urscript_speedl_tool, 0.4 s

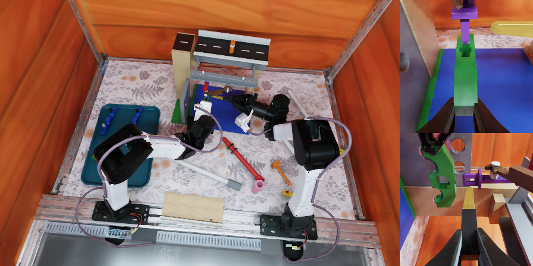R 137 781 565, -91 -1 42, -1 -100 -4, 14. L 30 824 532, 17 35 92, 98 0 -18, 18. Camera 940, 1 88 47, 100 -2 0

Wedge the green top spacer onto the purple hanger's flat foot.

speedl(in_tool([0.000, 0.000, 0.000, 0.00, 0.00, 0.00]), a=5) # right
rq_move(255) # right
speedl(in_tool([0.008, 0.000, 0.000, 0.01, 0.03, -0.02]), a=5) # left
rq_move(255) # left
